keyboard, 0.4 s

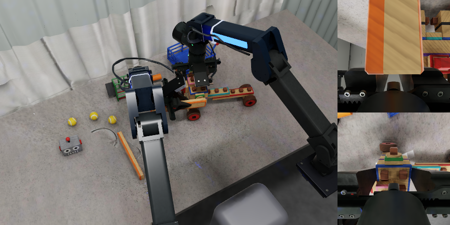R 89 911 817, 0 100 0, 99 0 15, 63. L 59 907 702, 85 50 14, -16 0 99, 15. Camera 1037, 0 81 59, 100 1 0

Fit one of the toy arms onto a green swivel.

R> d2 f1 s13 k3 l1 x41 L> a3 r3 w8 i3 x15
